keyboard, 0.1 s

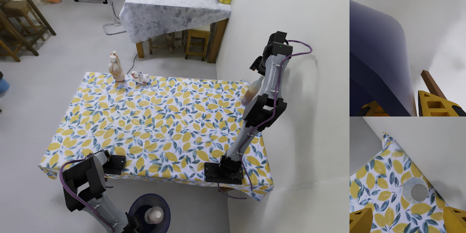R 471 562 613, 36 83 43, 75 2 -66, 66. L -188 894 -74, -17 98 -7, -91 -18 -38, 11. Camera 842, 2 86 51, 100 -2 0

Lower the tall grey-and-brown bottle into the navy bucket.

L> x11
